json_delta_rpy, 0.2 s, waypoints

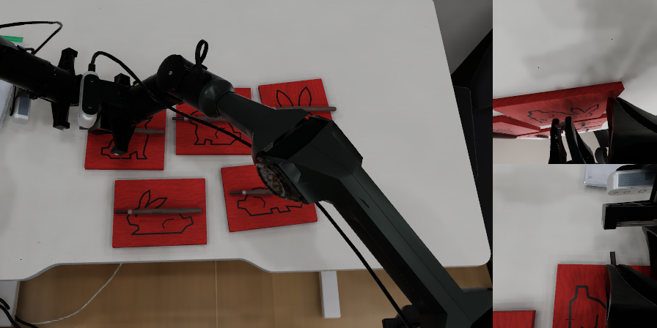R 393 175 41, -1 70 -72, 100 2 0, 7. L 452 180 26, 7 -62 -78, 99 -4 11, 0. Camera 0 -5 851, 37 -10 -92, -4 -100 9

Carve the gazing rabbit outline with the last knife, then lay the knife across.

{"right": {"position": {"x": 0.5, "y": -1.4, "z": -13.0}, "rotation": {"roll": -0.2, "pitch": 0.0, "yaw": -0.2}, "grip": 0.00}, "left": {"position": {"x": -1.8, "y": 0.6, "z": -4.7}, "rotation": {"roll": 0.9, "pitch": 0.5, "yaw": 0.3}}}
